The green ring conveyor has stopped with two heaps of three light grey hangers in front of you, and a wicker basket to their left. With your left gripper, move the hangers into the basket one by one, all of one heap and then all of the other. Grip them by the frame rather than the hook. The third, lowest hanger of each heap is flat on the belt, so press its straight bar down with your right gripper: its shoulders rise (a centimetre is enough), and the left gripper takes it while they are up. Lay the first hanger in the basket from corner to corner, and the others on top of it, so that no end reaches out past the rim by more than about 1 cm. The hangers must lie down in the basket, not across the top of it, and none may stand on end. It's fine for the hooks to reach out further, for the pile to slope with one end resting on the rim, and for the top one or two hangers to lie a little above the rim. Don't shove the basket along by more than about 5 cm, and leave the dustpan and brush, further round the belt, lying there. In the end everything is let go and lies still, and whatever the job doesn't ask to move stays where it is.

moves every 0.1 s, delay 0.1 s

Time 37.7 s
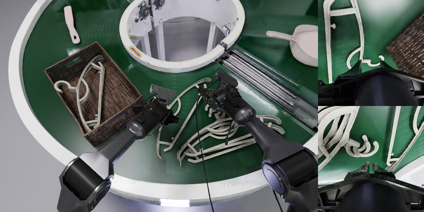C561 R538700362502590543417477552006 L484698346494587549405479525034

R475479513491495514500 L506524506502503499500
R477477509493494513500 L506512505502502499500
R481473506496493511500 L506504504502502499500
R489465502500495508500 L505502504503502499500
R494465500501496506500 L505502504503502499500
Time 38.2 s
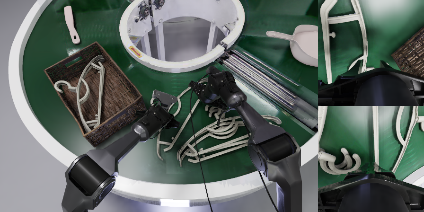C561 R528709368485595527420472553006 L485705346494587549406479526034

R495465499502497505500 L506502504502502498500
R495465500503497505500 L504502503
R496464499503497505500 L503502501
R496462501504497505500 L502501500
R496460502504497505500
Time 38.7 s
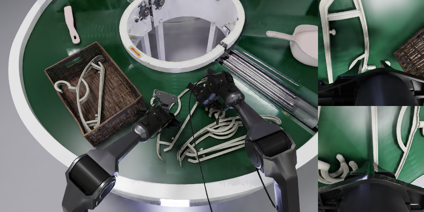C561 R526714368481596522420472552006 L486706347496586551406479526034

R495460503504497505500
R496460502504497504500
R498460500504497503500
R499460498504498503500
R499459498504498503500
